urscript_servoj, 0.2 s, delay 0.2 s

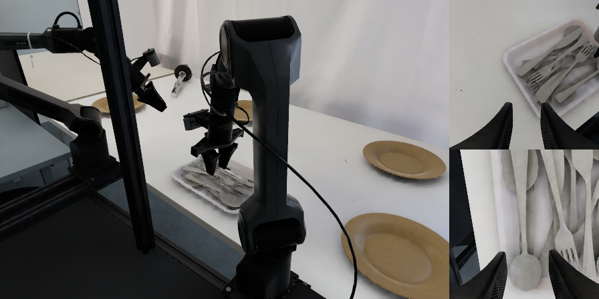R joints 55 97 -59 10 60 -39, 146 -38 97, -7 7 -100, 100 -1 -7, 37. L joints -34 35 -30 -13 49 2, 148 171 205, 48 -45 -75, -56 -82 13, 25. Camera -320 -487 510, 65 58 -49, 67 -74 0
servoj([0.9587, 1.6938, -1.0361, 0.1814, 1.0427, -0.6834]) # right
rq_move(161) # right
servoj([-0.5961, 0.6146, -0.5263, -0.2277, 0.8474, 0.0401]) # left
rq_move(192) # left

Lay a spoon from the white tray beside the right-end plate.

rq_move(159) # right
servoj([-0.9452, 0.6147, -0.5521, 0.0070, 0.8185, -0.1675]) # left
